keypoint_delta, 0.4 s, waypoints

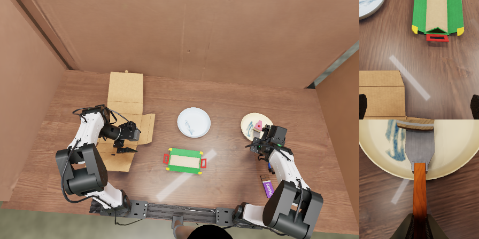R 403 850 278, 16 90 40, 93 0 -37, 11. L -180 790 275, 68 73 -6, -8 0 -100, 90. Camera 932, 2 90 44, 100 -2 0

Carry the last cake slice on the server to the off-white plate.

R503493507507504487486504495 L501500500499500495500500504
